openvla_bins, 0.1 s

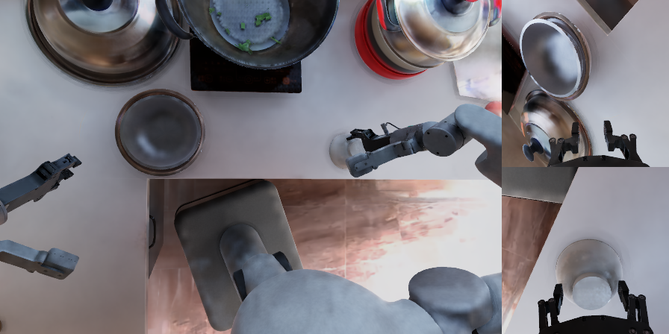R 288 -46 770, -31 7 95, -48 -87 -9, 69. L -341 4 537, 24 -40 88, -69 57 45, 31. Camera 766, 19 0 -98

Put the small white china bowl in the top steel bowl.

128 128 128 128 128 128 108 128 128 128 128 128 128 115
